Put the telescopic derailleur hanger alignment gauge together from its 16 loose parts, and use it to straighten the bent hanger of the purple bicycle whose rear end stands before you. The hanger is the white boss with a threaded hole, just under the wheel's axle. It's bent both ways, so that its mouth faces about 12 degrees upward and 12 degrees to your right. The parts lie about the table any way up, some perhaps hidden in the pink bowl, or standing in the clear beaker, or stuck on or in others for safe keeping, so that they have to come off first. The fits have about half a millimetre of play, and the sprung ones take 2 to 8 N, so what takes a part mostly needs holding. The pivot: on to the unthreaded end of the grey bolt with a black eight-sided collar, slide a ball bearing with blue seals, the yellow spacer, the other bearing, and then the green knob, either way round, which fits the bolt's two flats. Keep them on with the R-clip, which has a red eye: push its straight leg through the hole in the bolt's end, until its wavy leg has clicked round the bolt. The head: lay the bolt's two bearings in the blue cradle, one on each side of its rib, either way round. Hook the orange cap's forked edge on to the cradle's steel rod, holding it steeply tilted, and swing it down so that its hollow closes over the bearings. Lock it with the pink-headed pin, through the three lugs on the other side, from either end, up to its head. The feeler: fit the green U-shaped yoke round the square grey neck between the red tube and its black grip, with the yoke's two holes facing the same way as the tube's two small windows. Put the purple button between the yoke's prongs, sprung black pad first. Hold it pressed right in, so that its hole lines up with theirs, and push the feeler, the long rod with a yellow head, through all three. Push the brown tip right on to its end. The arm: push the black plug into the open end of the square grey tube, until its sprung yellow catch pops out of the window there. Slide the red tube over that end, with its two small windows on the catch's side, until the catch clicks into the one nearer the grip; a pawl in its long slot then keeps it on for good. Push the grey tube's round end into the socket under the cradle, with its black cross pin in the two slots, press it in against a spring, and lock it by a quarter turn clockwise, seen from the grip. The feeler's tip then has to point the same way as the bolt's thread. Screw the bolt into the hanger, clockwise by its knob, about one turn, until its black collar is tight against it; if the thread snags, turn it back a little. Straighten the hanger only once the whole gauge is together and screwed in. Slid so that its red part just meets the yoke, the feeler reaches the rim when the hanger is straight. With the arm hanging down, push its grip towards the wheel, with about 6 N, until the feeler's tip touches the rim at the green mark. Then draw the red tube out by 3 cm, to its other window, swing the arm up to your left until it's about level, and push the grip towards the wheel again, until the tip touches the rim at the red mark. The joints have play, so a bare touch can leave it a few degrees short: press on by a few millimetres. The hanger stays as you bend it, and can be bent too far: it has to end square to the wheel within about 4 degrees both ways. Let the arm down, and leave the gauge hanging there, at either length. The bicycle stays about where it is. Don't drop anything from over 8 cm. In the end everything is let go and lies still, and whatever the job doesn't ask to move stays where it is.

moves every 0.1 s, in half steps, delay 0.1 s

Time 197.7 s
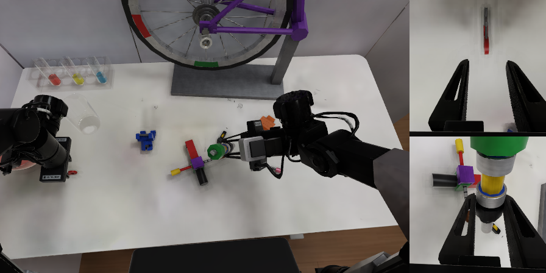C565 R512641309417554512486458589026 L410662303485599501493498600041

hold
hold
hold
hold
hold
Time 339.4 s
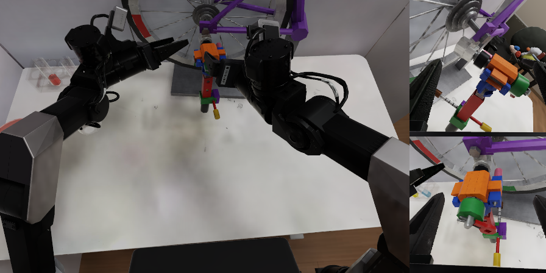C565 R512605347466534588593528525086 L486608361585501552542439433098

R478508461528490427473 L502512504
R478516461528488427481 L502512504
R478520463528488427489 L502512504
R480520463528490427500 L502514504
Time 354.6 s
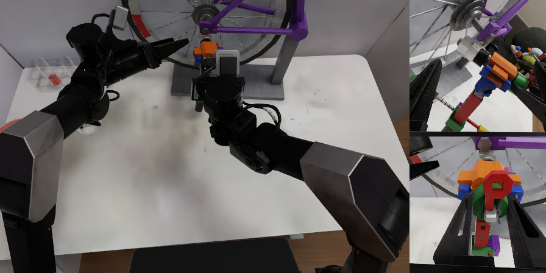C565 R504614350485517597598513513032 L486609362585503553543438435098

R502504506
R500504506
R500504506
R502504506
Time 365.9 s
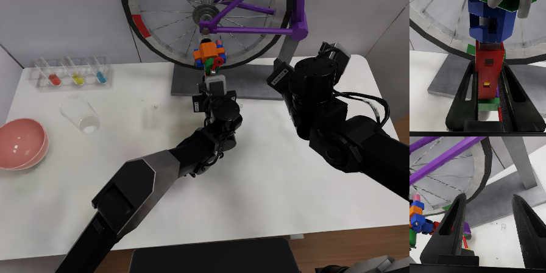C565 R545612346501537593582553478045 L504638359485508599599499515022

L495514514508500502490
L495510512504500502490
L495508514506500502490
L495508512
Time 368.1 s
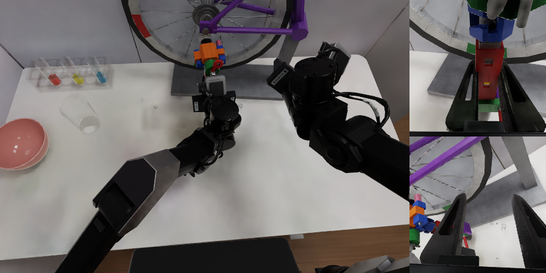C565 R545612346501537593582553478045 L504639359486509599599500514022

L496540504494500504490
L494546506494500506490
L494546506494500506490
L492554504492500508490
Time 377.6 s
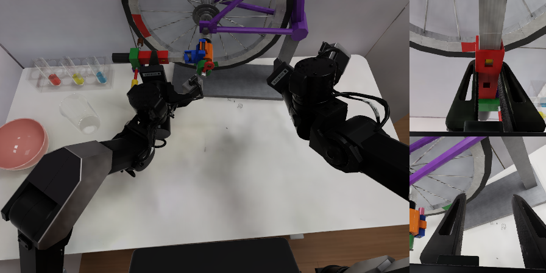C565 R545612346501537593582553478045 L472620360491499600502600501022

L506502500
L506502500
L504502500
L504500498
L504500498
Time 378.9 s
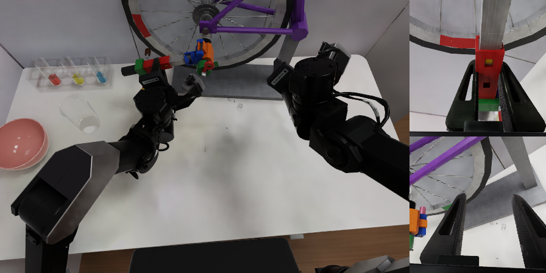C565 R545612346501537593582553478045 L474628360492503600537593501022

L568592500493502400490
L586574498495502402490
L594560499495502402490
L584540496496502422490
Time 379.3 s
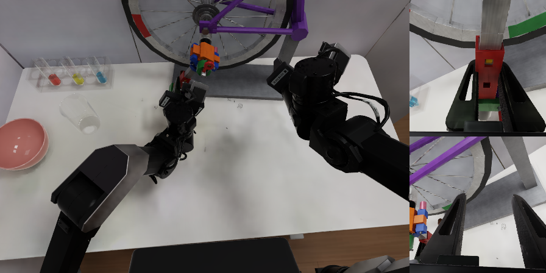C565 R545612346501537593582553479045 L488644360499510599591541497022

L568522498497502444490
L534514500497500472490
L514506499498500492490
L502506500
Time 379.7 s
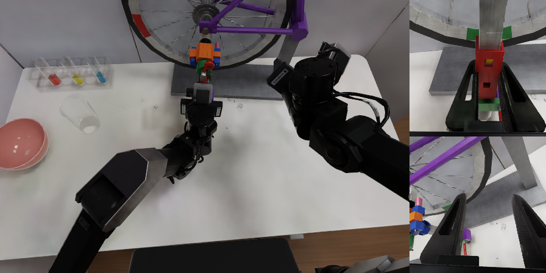C565 R545612346501537593582553479045 L500647359504511599600507496022

L500504500
L500506500
L500504500
L500504500
L500504500
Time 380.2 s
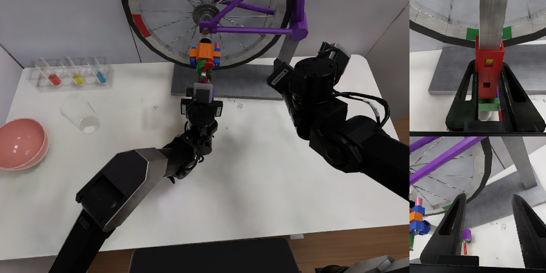C565 R545612346501537593582553479045 L500647360503511599600506496022

L500504500
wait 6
L500502500500500502520
L500502500500500502520
L500502500500500500516
hold
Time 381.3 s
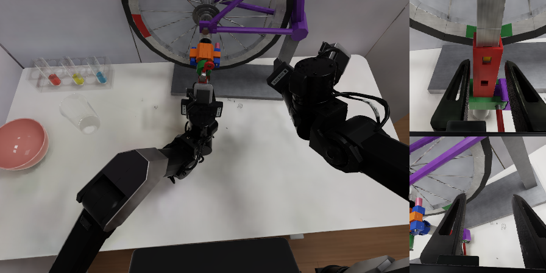C565 R545612346501537593582553479045 L500648360503512599600507496039

L500494500
L500496500
L500494500
L499494488
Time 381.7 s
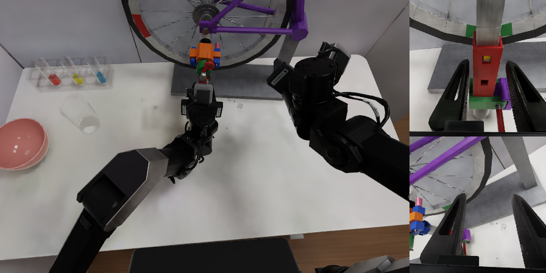C565 R545612346501537593582553479045 L500648360503512599600507496040

L497494476
L496492458
L501492448
L503492450
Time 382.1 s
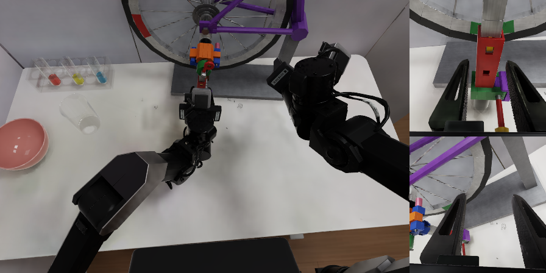C565 R545612346501537593582553479045 L498647355502511599600507497040

L502494466
L499496474
L499494476
L501496476
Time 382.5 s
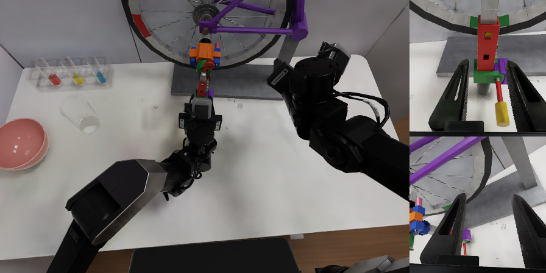C565 R545612346501537593582553479045 L498647348503511599600507497040

L501494480
L501496482
L499496484
L501496486
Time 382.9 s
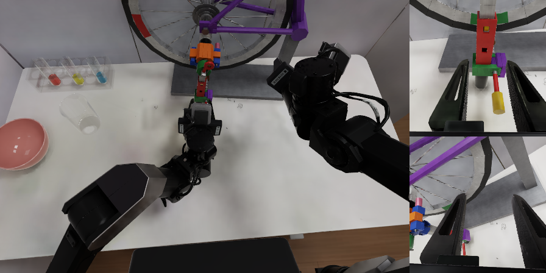C565 R545612346501537593582553479045 L498646345503511599600507497040

L501496488
L501496488
L500496492
L502496496
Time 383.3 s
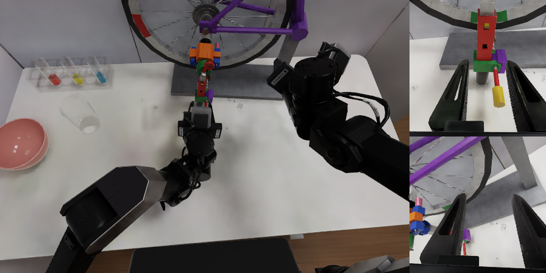C565 R545612346501537593582553479045 L498646343503511599600507496040

hold
hold
hold
hold
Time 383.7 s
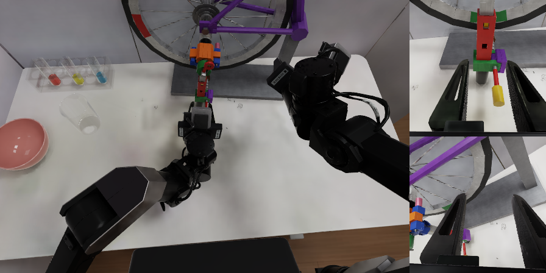C565 R545612346501537593582553479045 L498646343503511599600507496040

hold
hold
hold
hold
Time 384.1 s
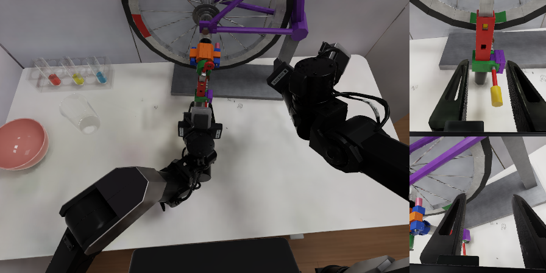C565 R545612346501537593582553479045 L499646343503511599600507496040

hold
hold
hold
hold
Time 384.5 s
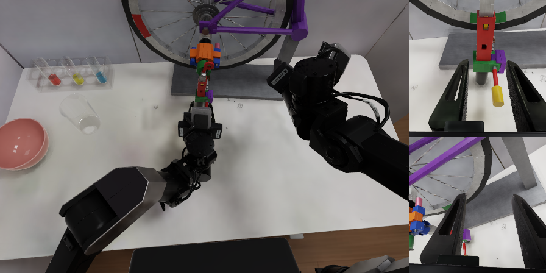C565 R545612346501537593582553479045 L499646342503511599600507496040

hold
hold
hold
hold
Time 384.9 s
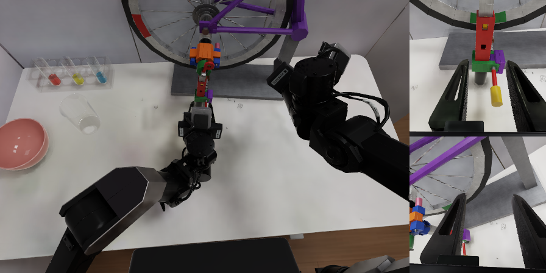C565 R545612346501537593582553479045 L499646342503511599600507496040

hold
hold
hold
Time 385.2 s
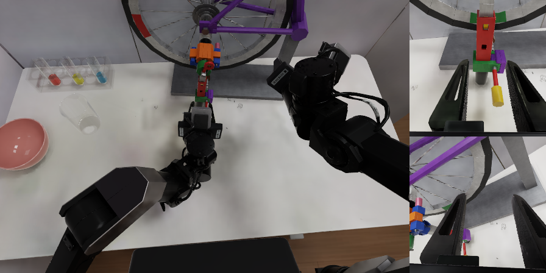C565 R545612346501537593582553479045 L499646342503511599600507496040

hold
hold
hold
hold
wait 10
done
